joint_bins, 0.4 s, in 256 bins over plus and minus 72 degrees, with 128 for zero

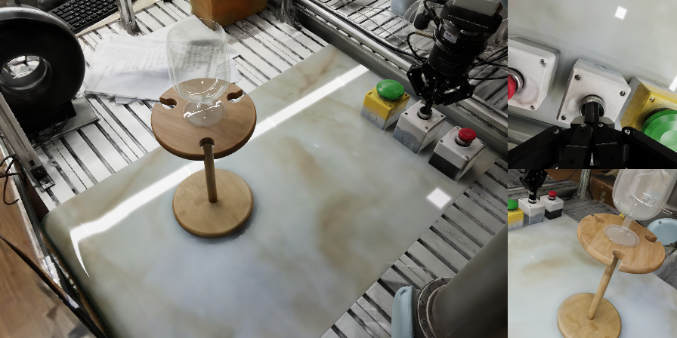R joints -50 -89 105 -105 -91 202, 387 -293 94, 0 -1 -100, 94 33 0, 0. Camera 154 404 718, 44 -41 -80, -66 -75 2

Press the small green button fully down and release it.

129 128 126 130 128 129 0
